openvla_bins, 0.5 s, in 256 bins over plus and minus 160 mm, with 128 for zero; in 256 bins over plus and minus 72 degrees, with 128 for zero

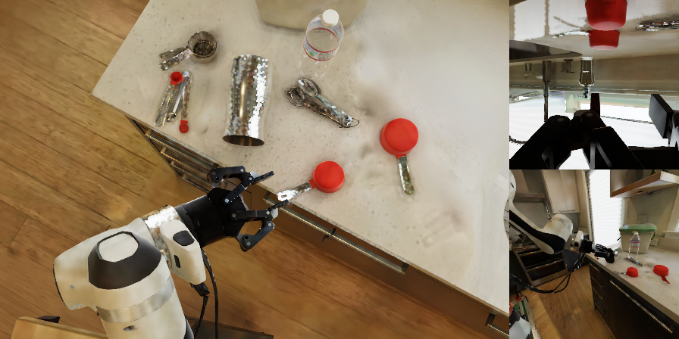R 32 34 753, 84 -34 42, -44 -88 17, 45. Camera 884, 1 -19 -98

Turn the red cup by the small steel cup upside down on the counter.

128 128 128 128 128 128 138
